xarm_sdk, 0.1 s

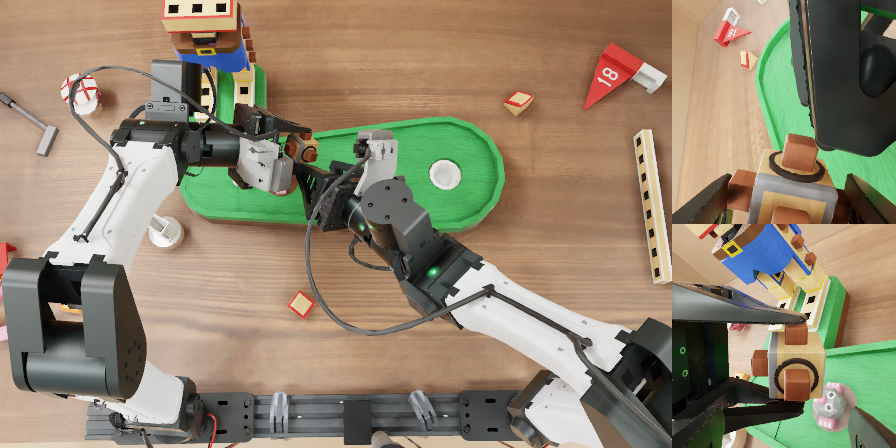R 323 48 182, 72 59 -36, 30 -73 -61, 59. L 362 78 167, 17 -87 -47, -78 18 -60, 54. Camera 32 22 907, 28 1 -96, -1 -100 -1
right.set_servo_cartesian([323.0, 48.5, 181.9, -120.2, -44.9, -28.3])
right.set_gripper_position(510)
left.set_servo_cartesian([362.3, 77.9, 166.7, -128.0, -40.3, -142.4])
left.set_gripper_position(468)

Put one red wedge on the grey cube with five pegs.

right.set_servo_cartesian([321.6, 50.2, 175.7, -118.9, -45.9, -30.6])
right.set_gripper_position(503)
left.set_servo_cartesian([361.2, 76.9, 163.6, -128.1, -41.2, -142.6])
left.set_gripper_position(354)
